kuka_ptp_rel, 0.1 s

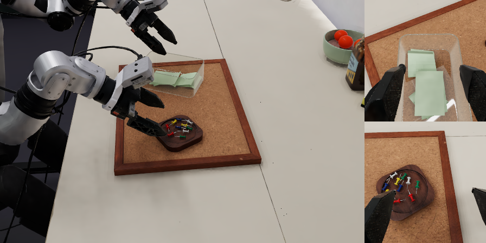R joints -41 -12 -11 -21 39 87 -32, 379 -153 103, 81 -2 -58, 0 -100 2, 81. L joints -53 26 -5 -2 -29 79 -9, 409 103 118, 70 -35 -62, -44 -90 2, 56. Camera 379 -729 571, 6 77 -64, 100 -8 -1

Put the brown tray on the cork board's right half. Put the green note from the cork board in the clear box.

R: PTP_REL {A1 0.07, A2 -0.04, A3 0.16, A4 0.19, A5 -0.03, A6 -0.24, A7 0.12}
L: PTP_REL {A1 0.50, A2 0.78, A3 0.13, A4 -1.11, A5 -2.09, A6 0.03, A7 1.49}
L: GRIP(81.6)
